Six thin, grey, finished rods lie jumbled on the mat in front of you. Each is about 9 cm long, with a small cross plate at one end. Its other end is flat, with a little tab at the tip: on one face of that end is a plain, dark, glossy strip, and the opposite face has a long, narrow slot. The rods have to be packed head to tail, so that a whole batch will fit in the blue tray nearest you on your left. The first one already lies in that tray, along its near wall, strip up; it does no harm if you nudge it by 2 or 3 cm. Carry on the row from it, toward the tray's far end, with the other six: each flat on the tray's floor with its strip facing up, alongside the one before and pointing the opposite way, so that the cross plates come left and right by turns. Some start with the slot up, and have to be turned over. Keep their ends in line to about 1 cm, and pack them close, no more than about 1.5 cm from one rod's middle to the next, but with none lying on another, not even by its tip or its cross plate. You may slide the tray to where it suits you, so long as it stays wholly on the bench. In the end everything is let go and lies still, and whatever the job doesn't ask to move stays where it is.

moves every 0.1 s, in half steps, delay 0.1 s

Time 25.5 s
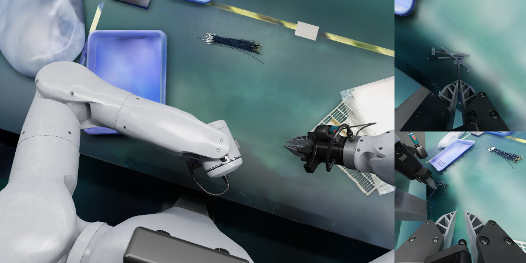C581 R556689274440577520560527575014e582563249 L505703268501600498597499525003e430630292

R422522493500480467500 L382496584504594498497
R419522493499478466500 L377496584504596498497
R419522493499478466500 L374496582503600500497e391418464
R416522493499476466500 L370496583503604500497e398426451
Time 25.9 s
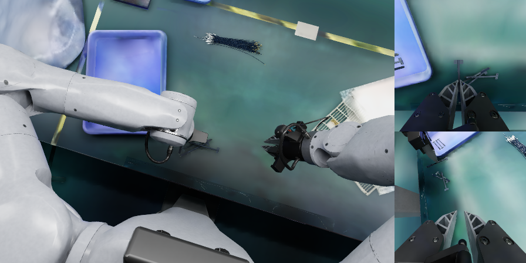C581 R541693274459590514555512583014e565559258 L484704283502600499591498458003e409614290

R418524491498476468500 L365496585503606500497e403440439
R420524491495476468500e404500523 L358498586503608503497e415442436
R422524493495474468500e411506518 L351500585500606506497e439424451
R418524497496474469500 L350504578500606508497e462416467
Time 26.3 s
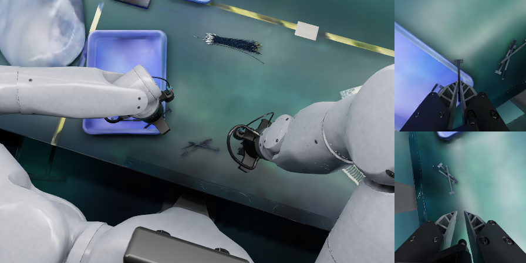C581 R526698273480598506544503590014e546559263 L467704297507600501551498414003e396603283

R419526498493476469500 L333508579499614513497e474412473
R432532496494478475500e448538520 L341516562498598517497e484428482
R443538499495482482500e477550525 L351524541496582521497e493446490
R465530497497492492500 L378522522495556523497e498464496
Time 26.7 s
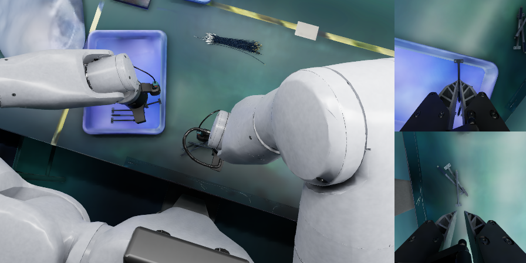C581 R513704273499600501530500595014e533563266 L454706306508600502512501401003e394595281

R481522496 L422514509495528517497e501480501
R497512497e523518511 L479502505499506504497
R501504499e526512508 L504498501
R497500500
